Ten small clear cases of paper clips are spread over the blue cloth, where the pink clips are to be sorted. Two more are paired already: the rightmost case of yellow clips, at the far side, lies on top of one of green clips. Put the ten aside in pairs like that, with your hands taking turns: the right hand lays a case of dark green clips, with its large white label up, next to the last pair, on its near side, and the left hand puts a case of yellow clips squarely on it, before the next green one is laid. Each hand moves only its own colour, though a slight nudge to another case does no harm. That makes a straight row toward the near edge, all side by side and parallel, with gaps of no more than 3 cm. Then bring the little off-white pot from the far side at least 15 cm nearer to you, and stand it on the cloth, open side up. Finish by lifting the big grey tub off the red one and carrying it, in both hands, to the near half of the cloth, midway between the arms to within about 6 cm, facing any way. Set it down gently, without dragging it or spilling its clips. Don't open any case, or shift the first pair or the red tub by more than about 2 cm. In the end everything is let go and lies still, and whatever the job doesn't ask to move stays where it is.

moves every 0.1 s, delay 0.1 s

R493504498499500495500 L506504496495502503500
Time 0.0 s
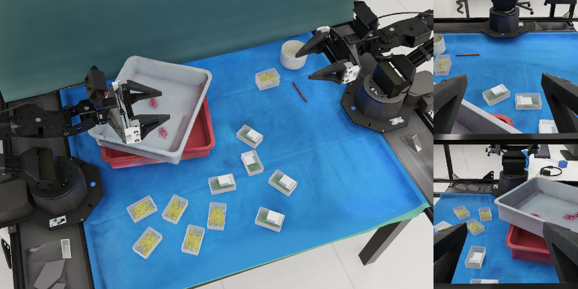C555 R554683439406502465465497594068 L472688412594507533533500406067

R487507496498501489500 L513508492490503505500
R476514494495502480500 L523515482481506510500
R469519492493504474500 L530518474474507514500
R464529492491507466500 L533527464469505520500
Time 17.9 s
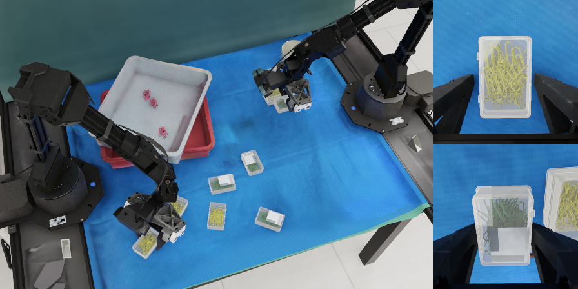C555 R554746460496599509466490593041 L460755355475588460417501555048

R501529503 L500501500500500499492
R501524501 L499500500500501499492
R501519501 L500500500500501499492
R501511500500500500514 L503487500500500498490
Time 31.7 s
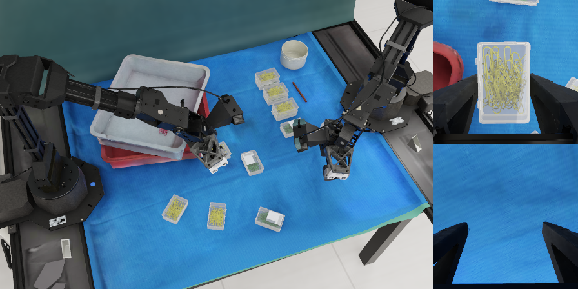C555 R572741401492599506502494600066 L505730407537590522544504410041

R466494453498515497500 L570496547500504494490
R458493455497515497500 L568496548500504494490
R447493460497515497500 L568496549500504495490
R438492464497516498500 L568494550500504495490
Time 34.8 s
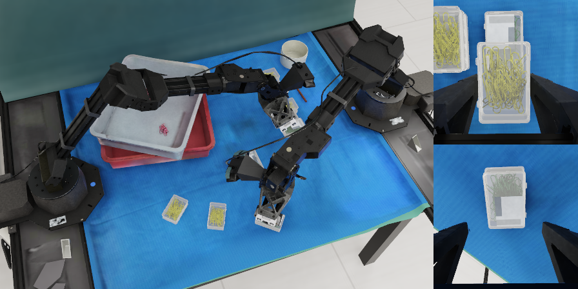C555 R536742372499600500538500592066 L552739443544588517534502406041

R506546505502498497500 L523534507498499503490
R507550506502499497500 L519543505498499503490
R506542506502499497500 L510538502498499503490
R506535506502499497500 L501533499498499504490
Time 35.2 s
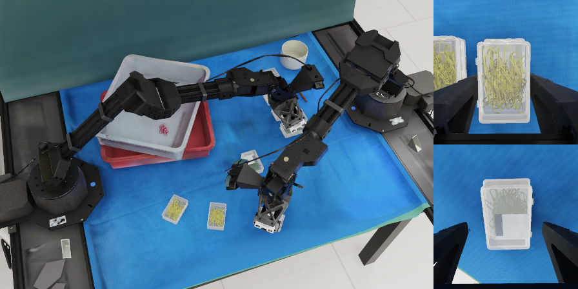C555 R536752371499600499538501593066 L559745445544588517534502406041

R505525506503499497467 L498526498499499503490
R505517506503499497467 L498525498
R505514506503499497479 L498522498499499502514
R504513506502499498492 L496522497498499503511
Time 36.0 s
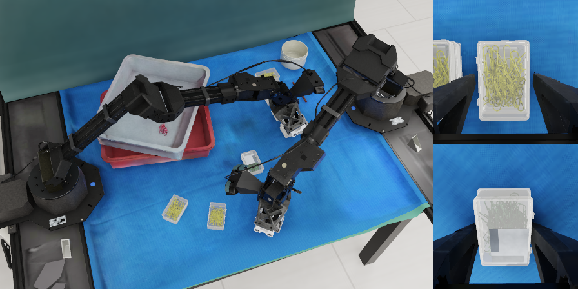C555 R536756371500600499537501593041 L560750446544588517535501406051

R513475506501497499490 L488471492500498500500
R525472510501494499490 L477459485500497499500
R545479519502488499490 L458460473501495499505
R559487526502484499490 L445467462501493499505
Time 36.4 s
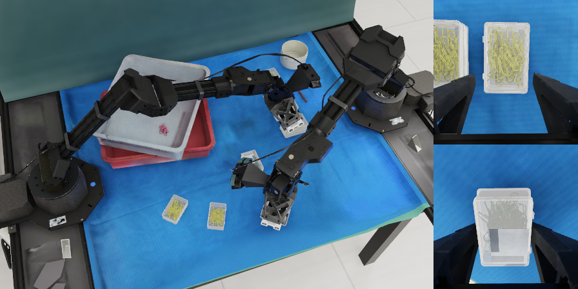C555 R542749374501600501533499594041 L553742444542589518539501408052

R562490534503482499490 L438474451502493499508
R559491540503480499490 L436479446502494499506
R548493547503481499490 L435486446502494500509
R538494550503482499490 L435491446502493500506
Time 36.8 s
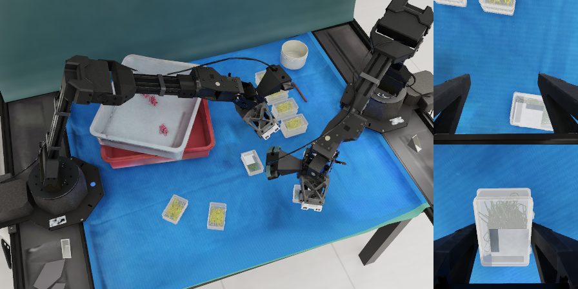C555 R562744386501600503511497599041 L533731429542587524549500413062

R527495554504483499490 L436499444502493501500
R519497557504483499490 L437504442502493502500
R508497565504483499490 L439510440503494502500
R499497573504484499490 L441515440503494502500
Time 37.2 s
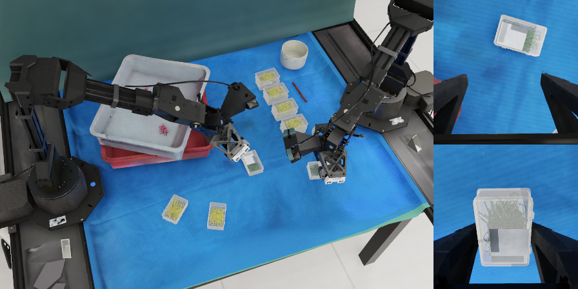C555 R571741403499600506486494599042 L511727410541586530560499420066

R492501571504486499490 L445522442503495503500
R489506565504488499490 L449528446504495504500
R491515544503492499490 L465532463504497503500
R493521526502496500490 L480532478504500503500
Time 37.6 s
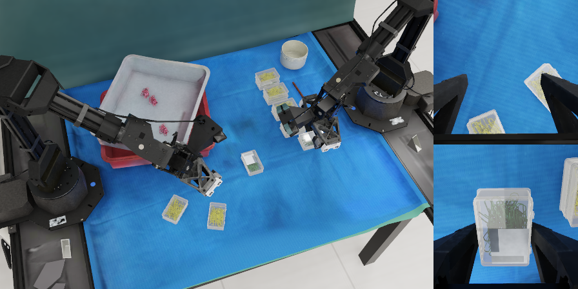C555 R566739425496600508468491594041 L495732389539586534568498427066

R498519512 L490525493503501503500
R502514507 L493520499503501504500
R504510506502501497490 L494516500503501505500
R504509506502501497490 L494514500503501505500
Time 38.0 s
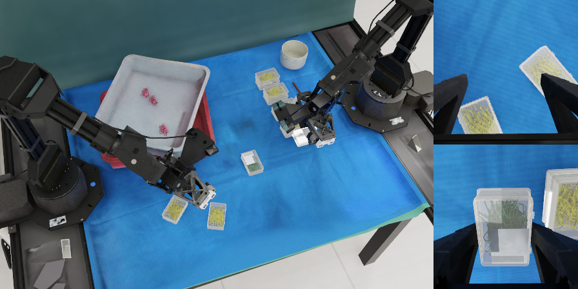C555 R564742428493599508466491593041 L493735386541585535569497427066

R504509506502501497490 L493514500503501505500
R504509506502501497490 L493514499503501505500
R503506504 L495510500502501504500
R502504503 L496507501501501503500
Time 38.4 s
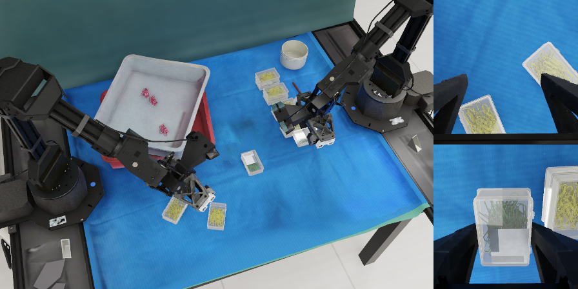C555 R565744429495599509466490594041 L492738385538585535568500427066

R501502501 L498503501
L499502501
hold
hold
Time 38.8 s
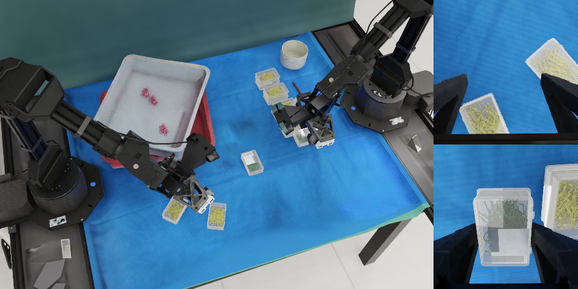C555 R565744429496599509466490594041 L491739385537586536568501426066

hold
hold
R500510502500499500490 L494496497501495498500
R500520504499498500490 L487492494501490497500
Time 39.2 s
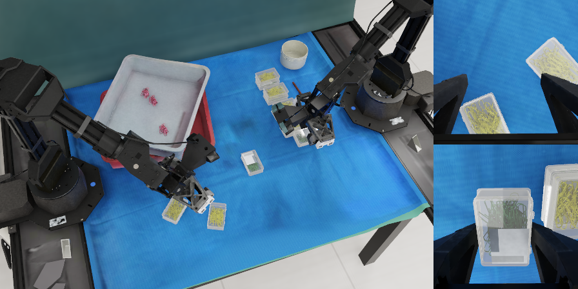C555 R565745429496599509466490594041 L491739385537586536568502427066

R501526504 L475489487502484497500
R501528502 L465487483502479496500
R501523501 L464493483503479497500
R502518501 L466500486503481499500
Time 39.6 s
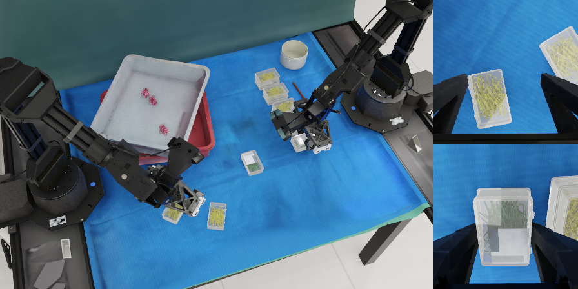C555 R565753430496600508465491593041 L482737381530584545583500444066

R501510501500501501514 L477510492503487500500
R501505500500501501509 L486518496502492501500
R502502500501500500505 L493514499501497501500
R503502499 L497507500
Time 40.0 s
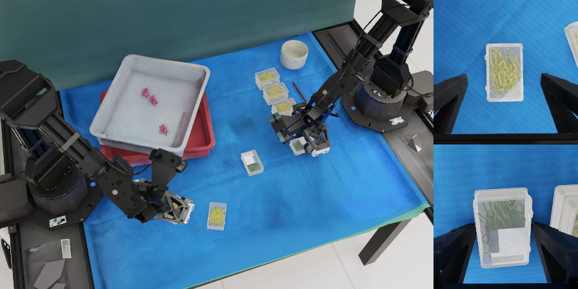C555 R564756431495599509465490593050 L474740378523583551590501457066

R500488497499500500500
R497475495499500502500
R490464493498507502500
R485460491497513502500
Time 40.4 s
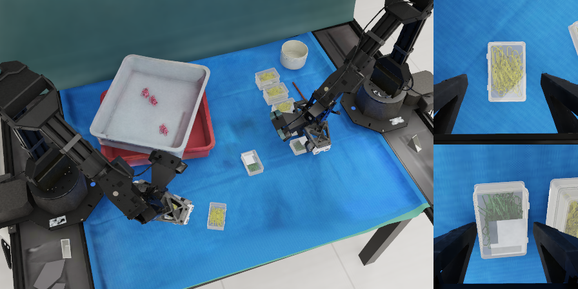C555 R564752431495599509466490594050 L474741378523583551590501457066

R476471488497526500505
R468482485497536499505
R461488483497543499510
R458488482496546500507
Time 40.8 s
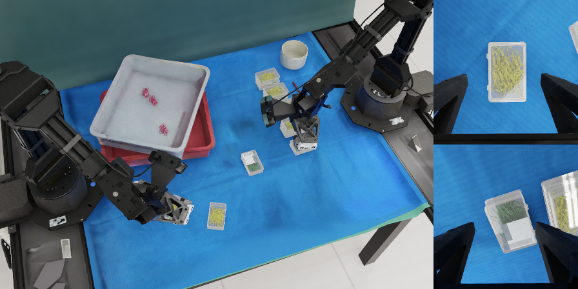C555 R556743426498600507500493600056 L474741378523583551590501457066

R456486481496547501510
R455486480496547501507
R455485480496547502500
R456485481496548503500
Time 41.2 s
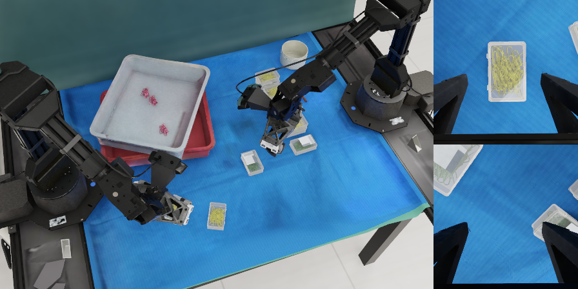C555 R542740420502600503557496582066 L474741378523583551590501457066

R461490483497542503500
R467495486498537502500
R477505490499525501500
R485512493499514501500
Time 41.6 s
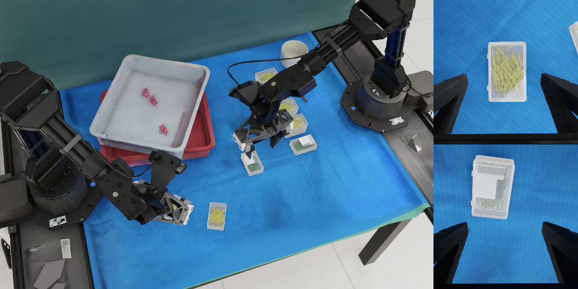C555 R530739415501600500590499544066 L474741378523583551590501457066

R491508496499506502500
R494500497499503502500
R496495498
R496494498
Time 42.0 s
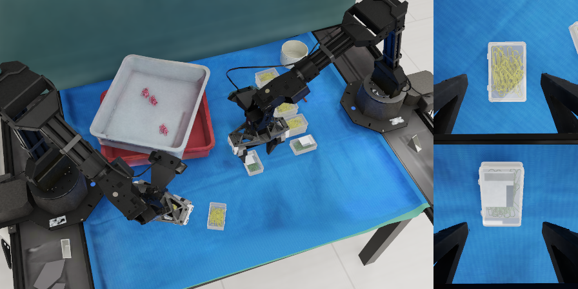C555 R528743414502600500593498536066 L474741378523583551590501457066

R496494498
R496494498
R497495499
R498496499
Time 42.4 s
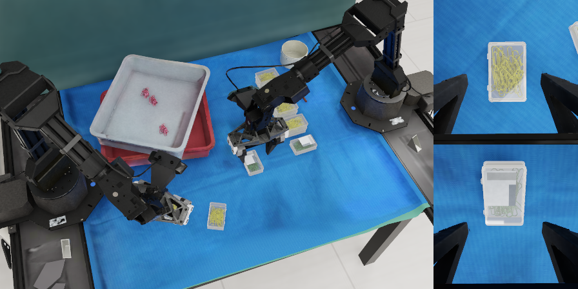C555 R527743413501600500593499536066 L474741378523583551590501457066

R499497500
R499497500
R500497500
R500497500
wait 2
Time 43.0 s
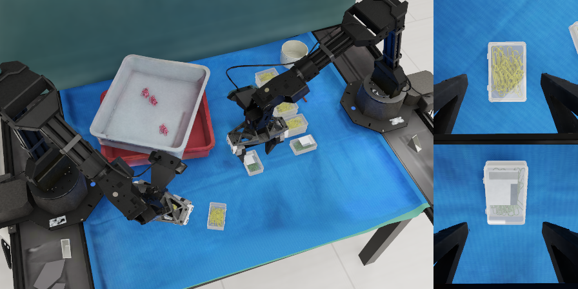C555 R527742413500600500594500535066 L474741378523583551590501457066

hold
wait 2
R503516504501501499500 L502510502
R505533507501502498500 L505522504
R507544508502501498500 L504530505
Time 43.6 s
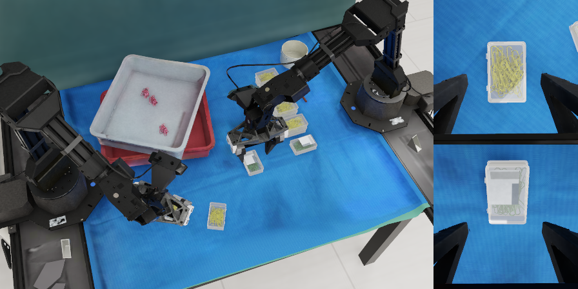C555 R527743413500600499594501535066 L474743378523583551590501457066

R507548507502501497500 L504532507
R507540505502500497500 L503527507
R507532504 L501521507
R506521504501500498467 L500511505500498500467
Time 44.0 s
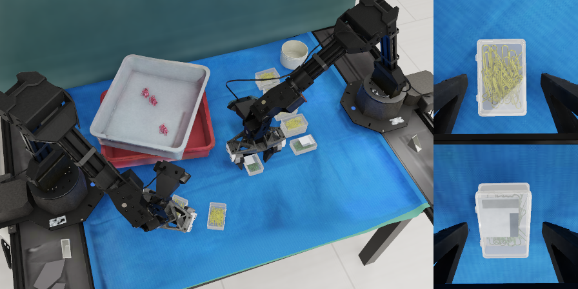C555 R527755415500600500594500533066 L476753379524583551590501456066

R506514504501500498467 L500505505501498500467
R507511503501500497479 L500501504500499500479
R507510503501500497492 L500501504500499500492
R507510503501499498492 L500500504500499500492
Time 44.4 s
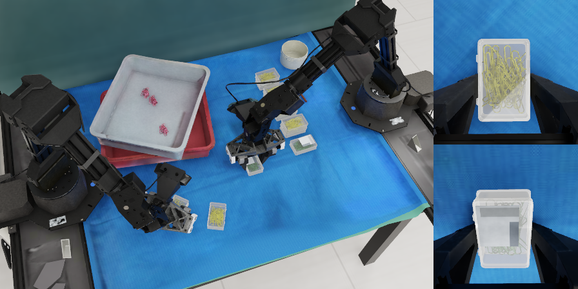C555 R527757415500600499594501533041 L476755379524583551590501456041

R507510503502499498492 L499500504500499500492
R505495501501499499490 L503488501499499499490
R502479500500499500490 L506476500498499498490
R514474499500492499490 L515468502499502497490
R524474497501484499490 L525466504499504497490
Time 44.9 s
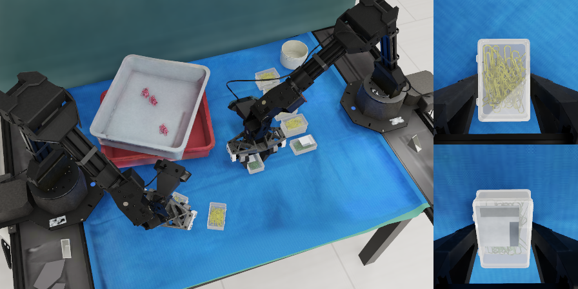C555 R527753415500600499594501534041 L476752380523583551590501457041

R545481493501472499490 L542474512499509498490
R560486488501462498490 L556481519499512499490
R571487484501454499490 L567484525500515498490
R575487483501451499490 L572484527500516498490
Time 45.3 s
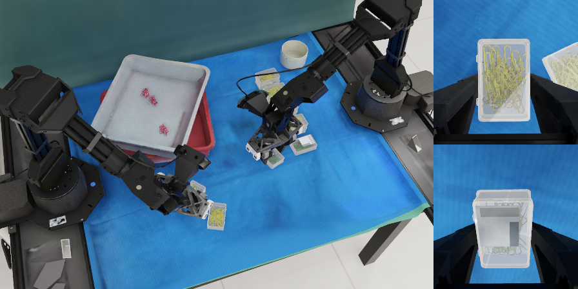C555 R541744413500600499577501564041 L489745386529583548584502446041

R577488484501449499490 L573483529500517497490
R578488485501449499490 L572482531499517497490
R577489487502450498490 L571481534499517497490
R575490488502450498490 L571479535499517496490
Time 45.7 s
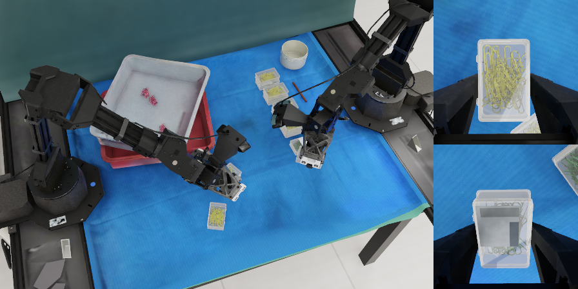C555 R567737407498600498525502597041 L512742398537583542570504429041

R565495490503457498490 L570479537499516496490
R556500493503464499490 L570477538498516495490
R537512495502476499490 L567477541498516495490
R522521496501484499490 L566475543498516495490
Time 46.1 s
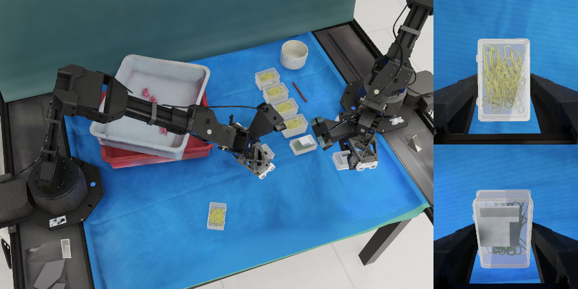C555 R588733402499600498476502597041 L534739412544584532553505415041

R511519499502492499490 L558480540498514495490
R507515502503497499490 L550486536498512495490
R506511503503498498490 L535495523498508495490
R505511504503498498490 L524500512499504495490
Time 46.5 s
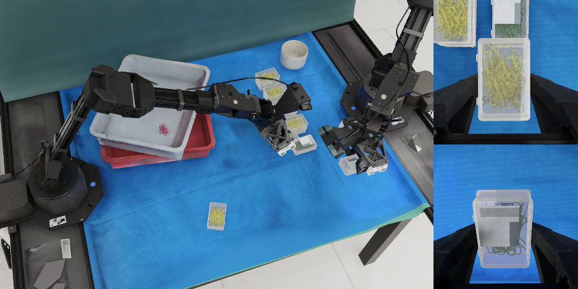C555 R590736401498600497468503595041 L550739426548585523537504407041

R505510504503498498490 L517495502500502495490
R504510504503498499490 L514486498500502495490
R503507503502498499490 L513480498500501494490
R503505501 L511479499501501494490
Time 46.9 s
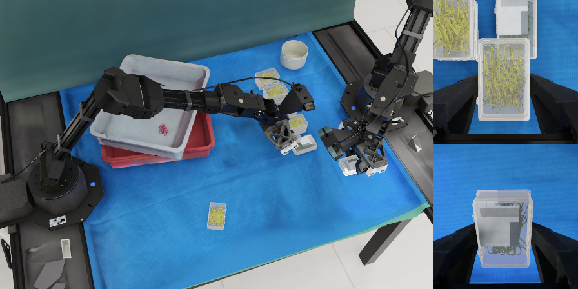C555 R591738402499600498467501595041 L552744429548585521535503406041

R502502500 L511479499501501494490
L510480499501501495490
L508482499501501496490
L506486499501501497490
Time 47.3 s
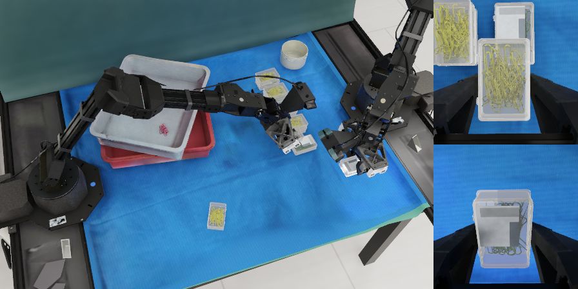C555 R591738402500600499466501594041 L554742429550584521535503406041

L504489498
L503490498
L502492498
L501494499
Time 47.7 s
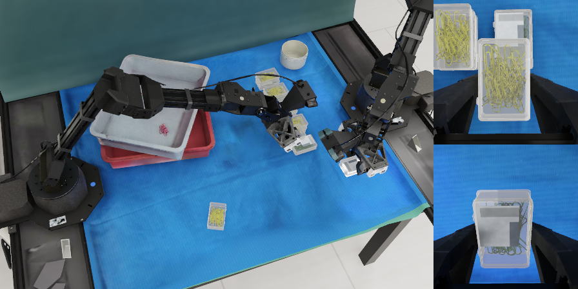C555 R592739402500600499466501594041 L554740429551583521535503406041

L501496499
L500498499
hold
hold
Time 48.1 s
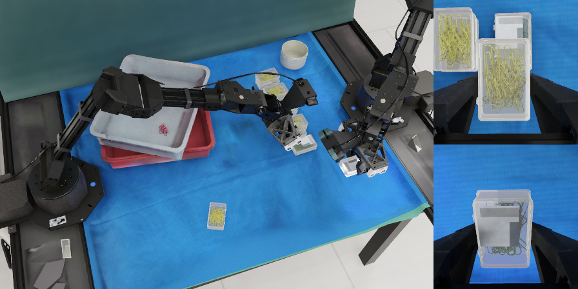C555 R592739402500600499466501594041 L555739429552583522535503406041

hold
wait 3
L511512501498498500490
L523523503496497501490
L527536503496497501490
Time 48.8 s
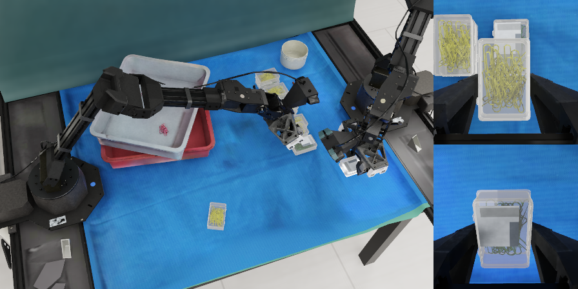C555 R592739402500600499466501594041 L557738429553582521535502406041

L523545503496497502490
L512540502497498503490
L502533500498499504490
L497527500499499503490
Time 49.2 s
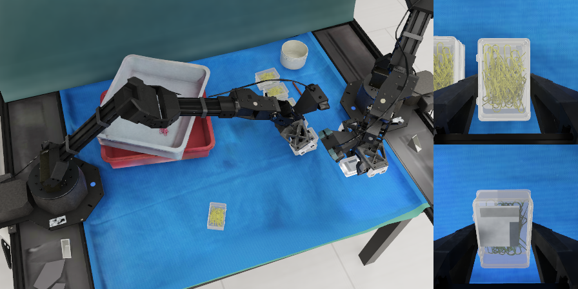C555 R592739402500600499466501594041 L564747430553583520537499407041

L497525500
L497524500499499502514
L495523499499499504511
L494521499499499504508
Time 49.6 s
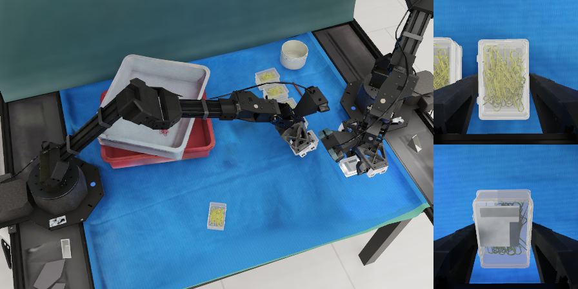C555 R592739402500600499466501594041 L565749430554582520537498407048

L495519499499499504500
L497501500499499502500
L500483501500499500500
L492475494500496500500
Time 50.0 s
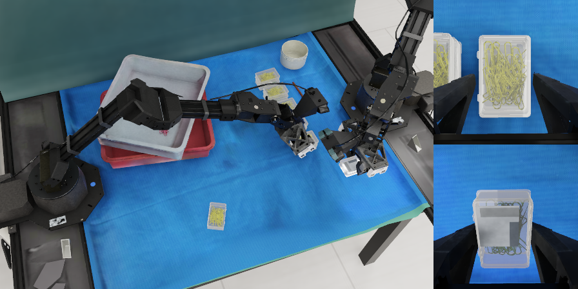C555 R592739402500600499466501594041 L564750430552583520538498407051

L484469487500492500500
L468474472501486500505
L456485462502481501505
L447491452503478501508
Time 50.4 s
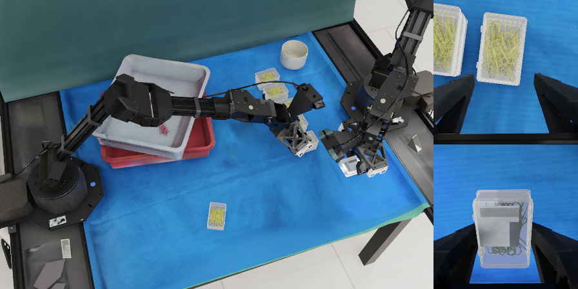C555 R592739402500600499466501594041 L557742425548583526552497414054

L443493450503477502506
R490498504501500501490 L439494451504476503509
R480497507 L438494454504474503506
R464497518504501502490 L437495455504474503500
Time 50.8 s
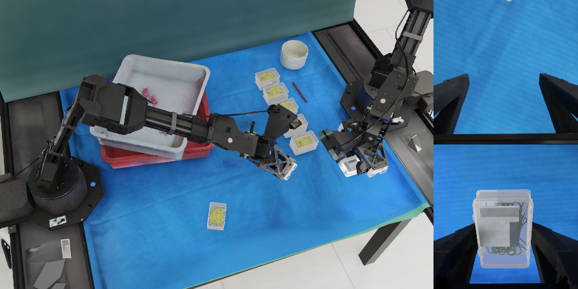C555 R591739402499600499465500594041 L539739405538583540576497435064

R451498526506502503490 L437496455504474503500
R452502527506501504490 L436497455504473504500
R457505524505501503490 L436497455504473504500
R473514517504501502490 L443500460503476504500
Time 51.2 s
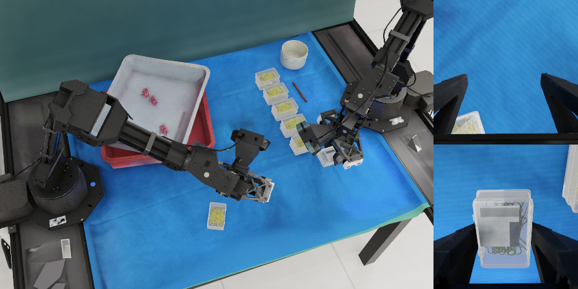C555 R577739411497600506465493593041 L518736387521583551593498465066

R485520511 L450504464502479504500
R493514506 L465514479502485504500
R497508504 L477522490503490503500
R498502503 L487520500503495503500
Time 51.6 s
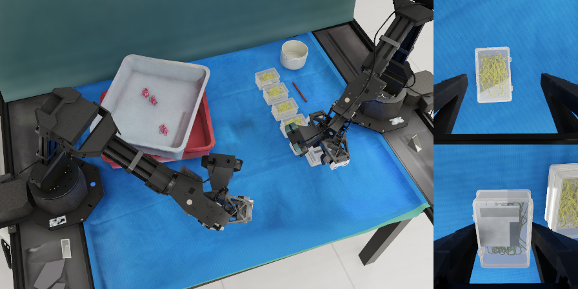C555 R572744413495600508465490593041 L505737373509584554599498486066

R499501503 L491516504503498504500
R499500503 L493512505503499504500
R499500504 L493512506503499504500
R499500503 L493512506503499504500
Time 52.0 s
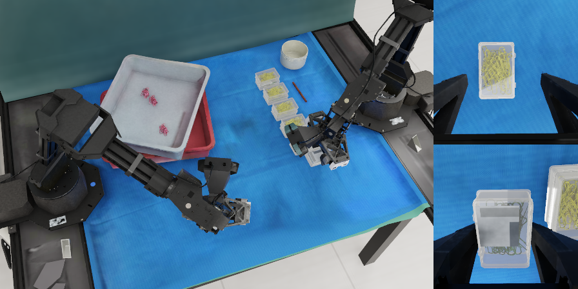C555 R571745414495600509465490593041 L504738372509584554599497489066

L493511506503499504500
L495508505503499504500
L497505503
L499503502
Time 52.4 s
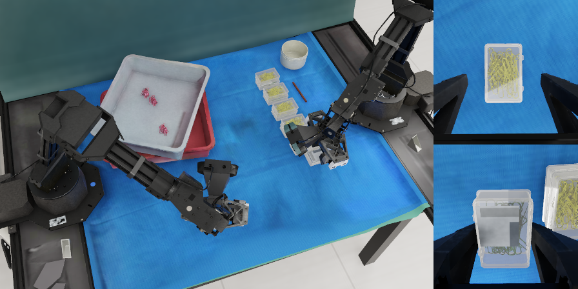C555 R571745414495599509466490593041 L502741373505583556599501490066

hold
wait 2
R499510502501500499490 L501510501
R498520503 L502521502
R499527504 L501530504
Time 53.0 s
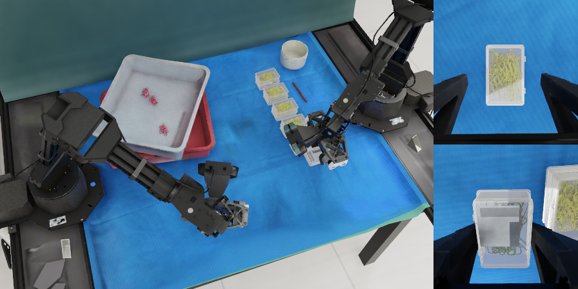C555 R571746414495599509466490593041 L502743373505582556599501490066

R500529503 L500533506
R501524501 L500528507
R501519501 L500522506
R500512501500500500514 L499512506499499500467
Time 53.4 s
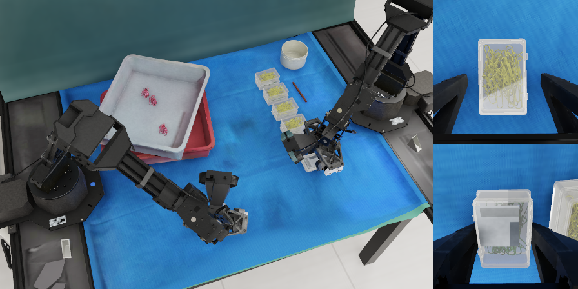C555 R570755415495599509465490593041 L503753374505582556599501489066

R501507501500500500509 L499506505499499500467
R501503501500501499505 L499502505500499500479
R503504500 L500502505500499500492
R500490498500500500500 L499502504500499500492
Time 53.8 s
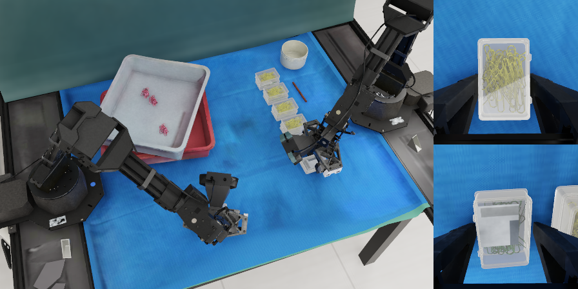C555 R570756415495600509465490593050 L503755374506583556599501489041

R497475496499500501500 L499501504500498500492
R498462509 L502487504499499499490
R500456523498500500500 L506472501498499497490
R501461547497501499500 L514464507499505497490
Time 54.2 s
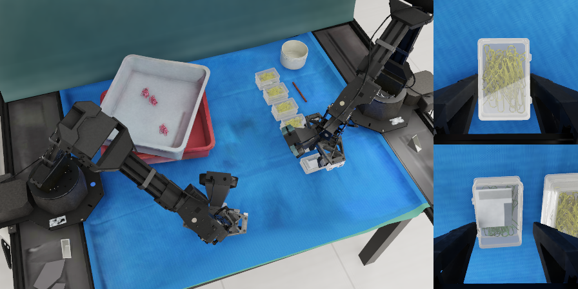C555 R570747417494600508464491593050 L502754375505583556599501489041

R502469565496502498500 L524461511499510497490
R501477575496503497500 L541467522499519497490
R502482577496502497500 L554471530499525496490
R502486578495502497495 L564476538499530496490
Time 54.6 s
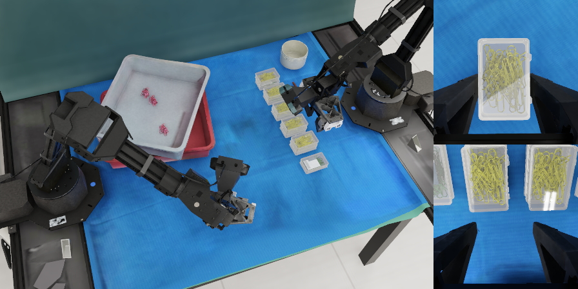C555 R569736440495600503464495593050 L510746380513583554596503473041

R502488578495503497495 L568477541500533497490
R500489578495503496500 L571475542500534496490
R498490578494503496500 L571477541500534496490
R496489578494503497500 L570477540499534496490
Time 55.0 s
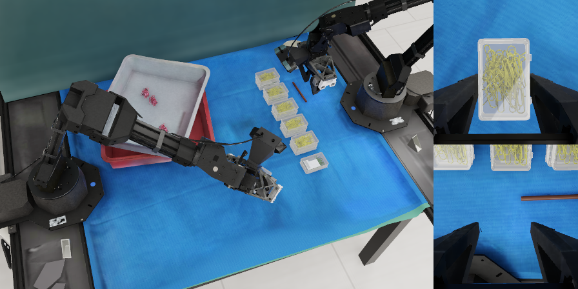C555 R569731469498600499463501593045 L532740396533583545576504436041

R496489579494503498500 L570476539498533496490
R496493573494502498500 L561481534498528496490
R496497568494502498500 L551488529497523496490
R497509545495502498500 L536498516497515496490
